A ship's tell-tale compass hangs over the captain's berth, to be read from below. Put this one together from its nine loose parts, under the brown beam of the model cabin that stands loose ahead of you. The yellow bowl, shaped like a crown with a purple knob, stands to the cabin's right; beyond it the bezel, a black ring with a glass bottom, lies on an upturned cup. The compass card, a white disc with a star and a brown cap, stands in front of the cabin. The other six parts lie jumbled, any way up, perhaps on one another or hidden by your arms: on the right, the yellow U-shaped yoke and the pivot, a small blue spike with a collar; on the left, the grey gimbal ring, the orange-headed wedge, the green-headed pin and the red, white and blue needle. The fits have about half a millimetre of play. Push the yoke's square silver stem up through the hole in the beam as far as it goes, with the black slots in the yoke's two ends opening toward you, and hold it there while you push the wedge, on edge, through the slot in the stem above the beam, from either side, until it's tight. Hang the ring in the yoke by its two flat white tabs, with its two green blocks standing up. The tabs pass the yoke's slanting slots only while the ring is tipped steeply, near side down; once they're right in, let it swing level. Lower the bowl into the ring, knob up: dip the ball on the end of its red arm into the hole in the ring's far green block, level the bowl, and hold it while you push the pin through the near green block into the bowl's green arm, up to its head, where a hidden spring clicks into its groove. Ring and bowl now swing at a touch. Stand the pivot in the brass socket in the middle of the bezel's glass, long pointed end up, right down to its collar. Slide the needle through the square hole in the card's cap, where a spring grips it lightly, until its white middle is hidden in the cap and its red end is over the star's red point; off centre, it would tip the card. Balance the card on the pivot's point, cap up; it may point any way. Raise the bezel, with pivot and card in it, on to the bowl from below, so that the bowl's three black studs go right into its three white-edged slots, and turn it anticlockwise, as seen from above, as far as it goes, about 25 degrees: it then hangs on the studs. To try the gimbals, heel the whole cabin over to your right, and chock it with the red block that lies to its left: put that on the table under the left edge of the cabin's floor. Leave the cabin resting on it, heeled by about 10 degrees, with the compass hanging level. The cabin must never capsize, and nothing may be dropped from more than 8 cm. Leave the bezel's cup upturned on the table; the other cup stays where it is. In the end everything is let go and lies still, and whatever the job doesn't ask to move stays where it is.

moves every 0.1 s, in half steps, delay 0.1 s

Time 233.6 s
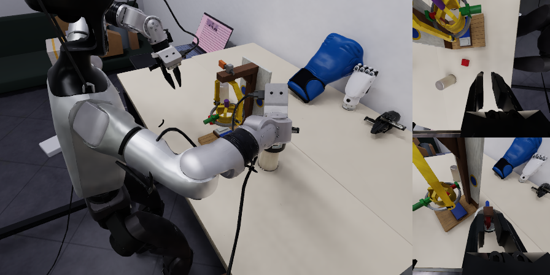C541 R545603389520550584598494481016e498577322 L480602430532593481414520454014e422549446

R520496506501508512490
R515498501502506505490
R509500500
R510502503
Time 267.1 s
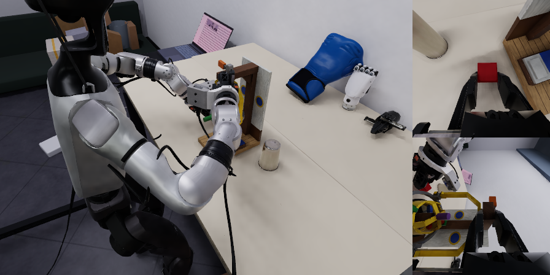C541 R513582411502499600502400499018e495592323 L507639444563577513522498403031e438589446

L500498504
hold
hold
hold
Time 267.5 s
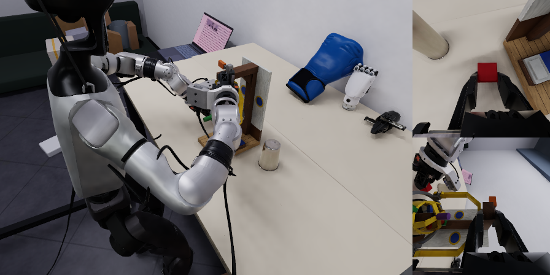C541 R513582411502499600502400499018e495592323 L507639444563576514523499403031e438589446

hold
R502500496 L496502495500516500490
R504498493504500502490 L492502489500532500490
R506498488504500505490 L489506486502542501490
R512496481508500506490 L489506483502544501490
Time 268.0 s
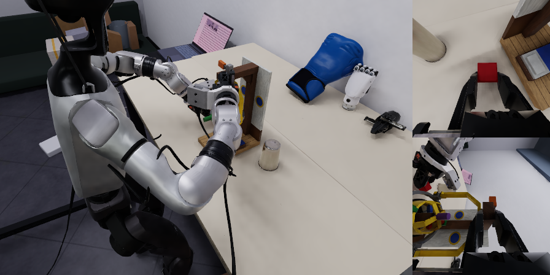C541 R513582411502499600502400499018e495592322 L506639444565576506512498401031e437588447

R514496478510500507490 L493502483502546501490
R515496474512500508490 L494496486503546499490
R516496472512502508490 L498494486504546497490
R517496471513502509490 L497494489506544496490
